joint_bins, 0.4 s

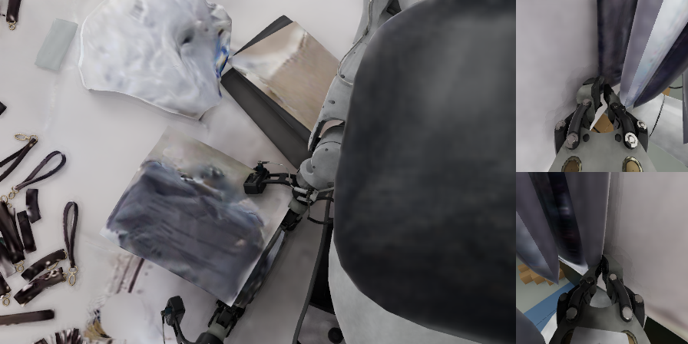R joints -47 -35 -10 -123 32 29 -14, 189 -27 17, 26 60 -76, -11 -76 -64, 0. L joints 50 -32 -14 -90 -21 -16 -49, 242 152 17, -18 -76 -62, -14 -61 78, 0. Camera 217 62 944, 6 -21 -98, -96 -27 0

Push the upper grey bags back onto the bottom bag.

130 123 128 131 127 131 132 0 131 134 128 125 127 125 132 0
